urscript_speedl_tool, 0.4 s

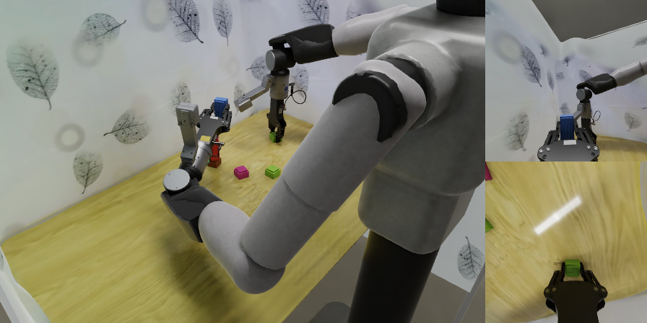R 108 616 1109, 1 100 0, -37 0 93, 31. L -60 431 922, 28 -33 90, 95 0 -30, 31. Camera 632, 0 54 84, 100 0 0

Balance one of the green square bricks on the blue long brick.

speedl(in_tool([0.001, 0.000, 0.000, 0.00, 0.00, 0.00]), a=5) # right
rq_move(162) # right
speedl(in_tool([-0.010, -0.048, 0.022, 0.00, 0.00, 0.00]), a=5) # left
rq_move(163) # left
